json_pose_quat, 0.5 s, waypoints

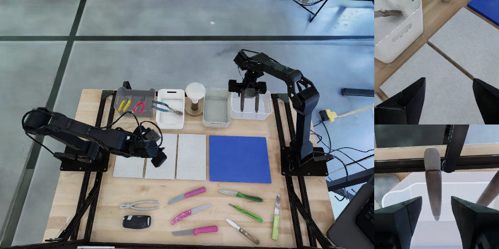R 332 -250 70, -5 1 -100, -5 -100 -1, 42. L 33 150 136, 41 -49 -77, -77 -63 0, 45. Camera -290 25 1024, 43 1 -90, 2 -100 0
{"right": {"position": [0.332, -0.250, 0.070], "rotation": [0.005, -0.999, 0.026, 0.023], "gripper": 0.042}, "left": {"position": [0.033, 0.150, 0.136], "rotation": [0.143, 0.850, -0.404, 0.307], "gripper": 0.045}}

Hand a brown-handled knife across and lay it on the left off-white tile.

{"right": {"position": [0.332, -0.250, 0.050], "rotation": [0.004, -0.999, 0.027, 0.024], "gripper": 0.036}}
